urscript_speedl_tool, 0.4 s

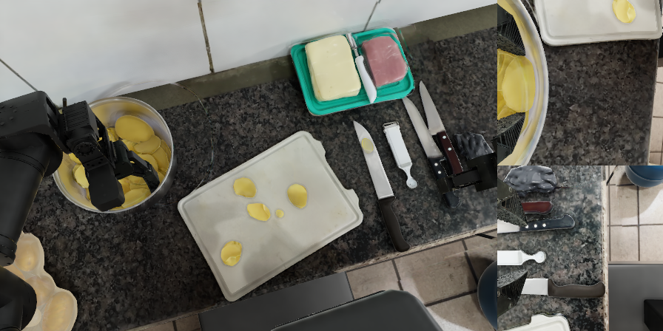R 416 796 140, 0 100 0, -97 0 -25, 56. L -247 884 122, 14 93 -35, -93 0 -37, 70. Camera 958, 0 98 22, 100 0 0

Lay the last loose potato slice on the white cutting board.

speedl(in_tool([0.000, 0.000, 0.000, 0.00, 0.00, 0.00]), a=5) # right
rq_move(104) # right
speedl(in_tool([0.001, 0.002, -0.027, 0.00, 0.00, 0.00]), a=5) # left
rq_move(88) # left
